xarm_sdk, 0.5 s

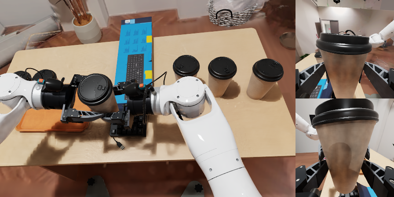R 422 9 198, 1 99 -14, 100 -1 0, 69. L 423 -6 228, 1 -99 -14, -100 -1 0, 82. Camera 138 -210 703, 51 15 -84, 7 -99 -13
right.set_servo_cartesian([421.6, 8.7, 197.7, 179.6, -82.0, 89.9])
right.set_gripper_position(706)
left.set_servo_cartesian([422.6, -6.0, 228.5, -178.6, -81.9, -90.8])
left.set_gripper_position(837)

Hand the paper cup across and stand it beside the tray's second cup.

right.set_servo_cartesian([421.6, 8.5, 197.5, 179.7, -82.0, 90.1])
right.set_gripper_position(850)
left.set_servo_cartesian([421.2, -9.2, 228.0, -179.3, -81.9, -90.4])
left.set_gripper_position(688)
